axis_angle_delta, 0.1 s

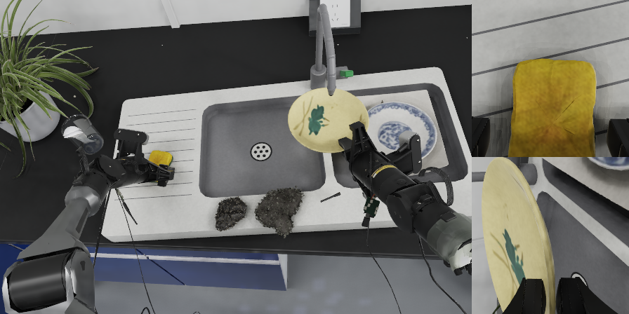R 421 -92 160, 77 36 -52, -46 -23 -86, 5. L 428 350 68, 52 -10 -85, -19 -98 0, 69. Camera 19 -8 855, 48 17 -86, 7 -98 -16

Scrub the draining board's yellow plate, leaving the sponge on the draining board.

right position: 0.1 -0.3 -0.5; rotation: -0.38 0.92 -0.05 0.9; gripper: 0.0
left position: 0.0 0.7 0.4; rotation: 0.99 -0.11 -0.03 1.5; gripper: 7.0
